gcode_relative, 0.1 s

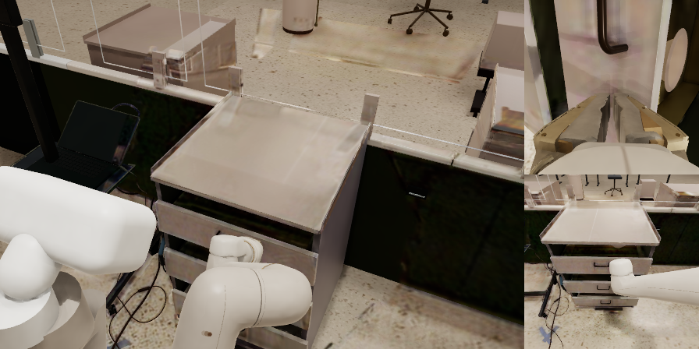R 664 -66 615, 78 -3 -63, 63 -2 78, 0. Camera -232 -425 1678, 73 29 -62, 38 -93 2

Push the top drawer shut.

G91 G1 X-14.3 Y0.5 Z6.2
